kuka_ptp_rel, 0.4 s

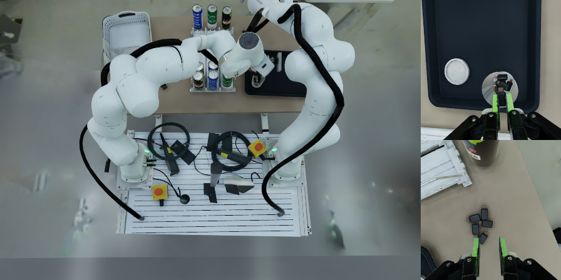R joints 14 25 -3 -96 12 127 -60, 677 -243 78, 8 17 -98, 91 -42 0, 28. L joints -48 23 -15 -98 7 139 27, 352 -241 109, 14 -29 -95, -99 2 -15, 13. Camera -242 6 1151, 24 0 -97, -1 -100 0

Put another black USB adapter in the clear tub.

R: GRIP(27.7)
L: PTP_REL {A1 -0.50, A2 1.84, A3 0.32, A4 0.77, A5 0.61, A6 0.99, A7 -0.49}
L: GRIP(0.0)
